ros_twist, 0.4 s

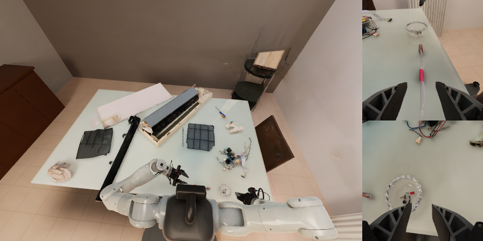R 175 -363 99, 50 30 -81, 4 -94 -33, 27. L 243 7 89, -15 -82 -56, -98 18 0, 39. Camera -80 44 1176, 63 4 -77, 8 -100 2

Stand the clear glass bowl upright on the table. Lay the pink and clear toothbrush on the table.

finished: true
